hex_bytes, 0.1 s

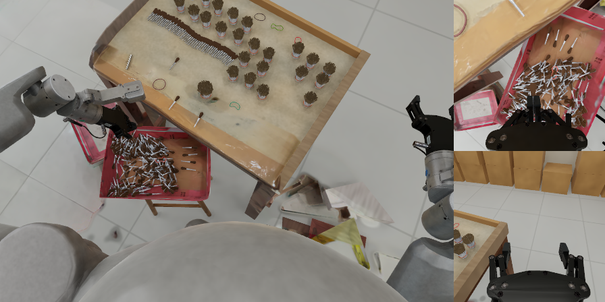R 438 593 297, 26 27 93, 96 -1 -27, 69. L -264 798 341, 38 91 13, 33 0 -94, 2. Camera 791, 0 95 32, 100 0 0

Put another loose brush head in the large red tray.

8008008008008008000007B78558A47B57FA8A1FFF
